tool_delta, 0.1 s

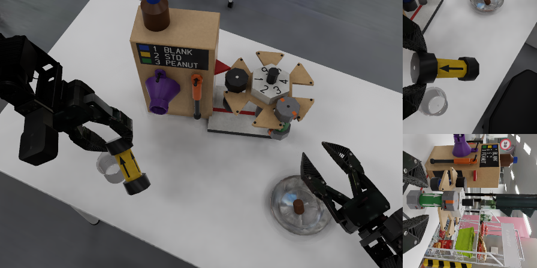R 223 689 297, -49 4 87, 87 -2 49, 44. L -160 678 308, 44 89 -8, -89 43 -16, 46. Camera 826, 0 90 44, 100 0 0

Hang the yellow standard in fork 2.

R500500500500500500501 L511473511498494518488
